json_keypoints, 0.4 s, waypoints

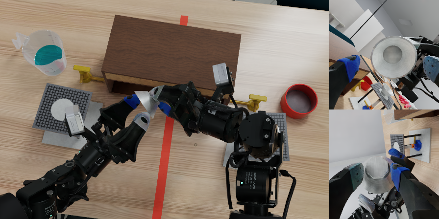R 305 19 229, 32 88 -34, -13 -32 -94, 34. L 287 47 219, 75 -57 35, -60 -34 73, 83. Camera 66 -31 899, 31 5 -95, 16 -99 0
{"right": {"points": [266.2, -86.7, 269.9, 308.2, 27.8, 254.0, 301.4, 10.5, 203.2]}, "left": {"points": [197.7, 115.4, 177.3, 256.3, 29.8, 256.7, 318.0, 64.7, 181.4]}}

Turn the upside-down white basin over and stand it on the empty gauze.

{"right": {"points": [266.2, -86.4, 269.6, 306.0, 22.6, 237.5, 303.6, 16.1, 218.7]}, "left": {"points": [200.6, 110.4, 179.4, 277.1, 35.2, 236.9, 301.4, 48.3, 207.6]}}
